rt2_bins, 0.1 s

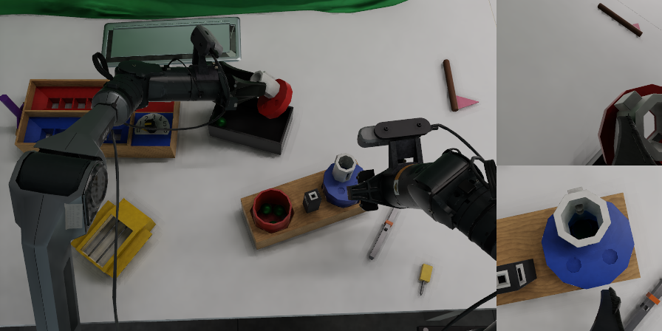R 246 -179 144, 35 6 -94, 9 -100 -3, 55. L 465 11 113, 18 -91 -37, -84 -34 43, 32. Camera -13 15 858, 39 2 -92, -4 -100 -4

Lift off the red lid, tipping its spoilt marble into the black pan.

0 132 134 126 128 124 135 111 128 128 128 128 128 128 206
